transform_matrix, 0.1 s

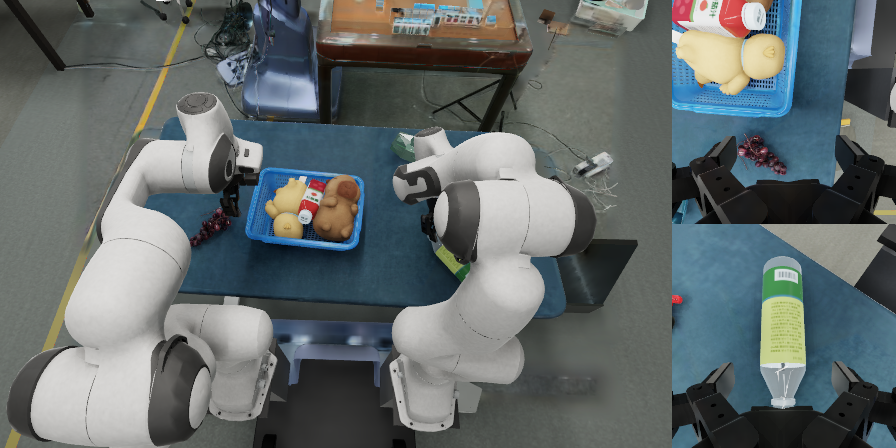R 376 -318 112, -40 -31 -86, -62 78 1, 85. L 340 252 312, 2 0 -100, -100 -2 -2, 85. Camera -171 -18 1136, 48 2 -88, 5 -100 0
right matrix: -0.675 -0.621 -0.398 0.376 -0.539 0.783 -0.309 -0.318 0.504 0.006 -0.864 0.112; gripper: 0.085
left matrix: 0.018 -1.000 0.022 0.340 -1.000 -0.018 -0.004 0.252 0.004 -0.022 -1.000 0.312; gripper: 0.085

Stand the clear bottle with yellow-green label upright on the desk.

right matrix: -0.677 -0.622 -0.394 0.353 -0.539 0.783 -0.310 -0.336 0.501 0.003 -0.865 0.060
